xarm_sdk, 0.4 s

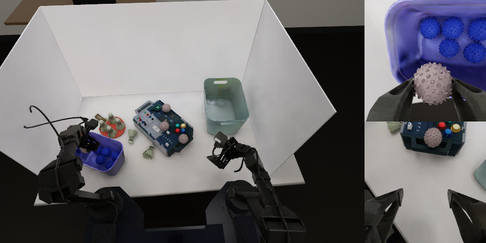R 198 -192 200, 39 51 -77, 79 -61 0, 70. L 259 428 183, 9 22 -97, -39 -89 -24, 44. Camera -186 -22 1054, 55 -3 -83, -6 -100 0
right.set_servo_cartesian([197.8, -191.6, 200.0, 179.9, -39.8, 52.2])
right.set_gripper_position(840)
left.set_servo_cartesian([259.1, 427.6, 183.1, -166.4, 0.2, -23.8])
left.set_gripper_position(529)

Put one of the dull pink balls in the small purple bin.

right.set_servo_cartesian([198.0, -191.6, 200.2, 179.9, -39.9, 52.2])
right.set_gripper_position(846)
left.set_servo_cartesian([255.4, 440.2, 124.7, -166.3, 0.3, -23.8])
left.set_gripper_position(383)
